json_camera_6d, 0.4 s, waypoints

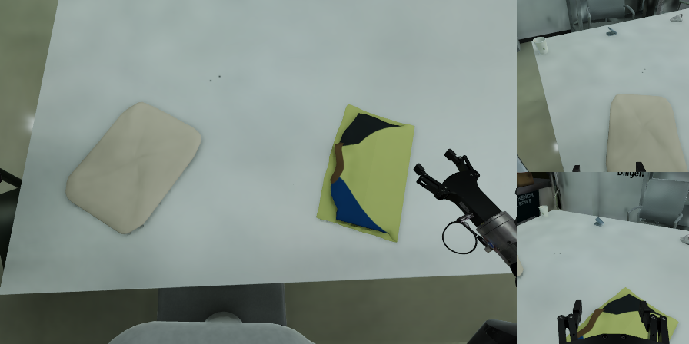R 350 -16 663, -43 -75 50, 90 -37 22, 71. L -500 1 593, 24 -50 83, 93 36 -5, 71. Camera 873, 9 -34 -94
{"right": {"position": [0.350, -0.016, 0.663], "rotation": [-0.023, -0.547, -0.837, 0.901, -0.374, 0.220], "gripper": 0.071}, "left": {"position": [-0.500, 0.001, 0.593], "rotation": [0.272, -0.790, -0.549, 0.932, 0.358, -0.052], "gripper": 0.071}}

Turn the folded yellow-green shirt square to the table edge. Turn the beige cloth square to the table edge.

{"right": {"position": [0.337, -0.007, 0.678], "rotation": [-0.063, -0.578, -0.814, 0.875, -0.425, 0.233], "gripper": 0.071}, "left": {"position": [-0.476, -0.005, 0.615], "rotation": [0.303, -0.801, -0.516, 0.926, 0.375, -0.038], "gripper": 0.071}}
